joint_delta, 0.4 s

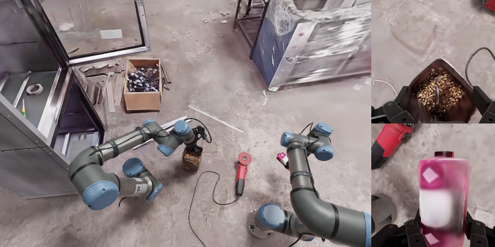R joints -88 -79 -119 -87 100 -54, 324 -459 188, -27 16 -95, 77 -56 -31, 54. L joints -116 -64 -137 -53 85 17, 245 88 192, 21 -21 -95, -71 -71 0, 88. Camera -365 -62 1357, 54 19 -82, 33 -94 0

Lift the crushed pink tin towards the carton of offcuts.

R561492542442515447459
